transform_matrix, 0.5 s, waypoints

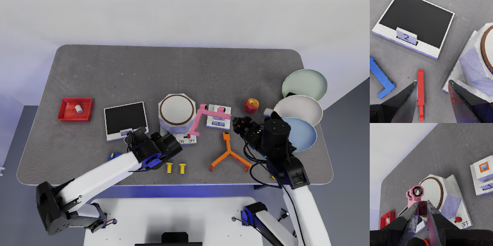R 299 -196 310, 79 37 -48, -14 -66 -74, 10. L 264 103 182, 58 25 -78, 56 -81 16, 34. Camera -1 -6 942, 41 -4 -91, -2 -100 3
right matrix: 0.595 -0.137 0.792 0.299 -0.650 -0.661 0.374 -0.196 0.472 -0.738 -0.483 0.310; gripper: 0.010
left matrix: 0.592 0.563 0.576 0.264 0.530 -0.811 0.248 0.103 0.607 0.158 -0.779 0.182; gripper: 0.034

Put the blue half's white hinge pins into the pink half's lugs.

right matrix: 0.595 -0.137 0.792 0.299 -0.650 -0.661 0.374 -0.196 0.472 -0.738 -0.483 0.309; gripper: 0.000
left matrix: 0.827 -0.155 0.541 0.284 0.093 -0.910 -0.403 -0.002 0.555 0.384 -0.738 0.264; gripper: 0.035
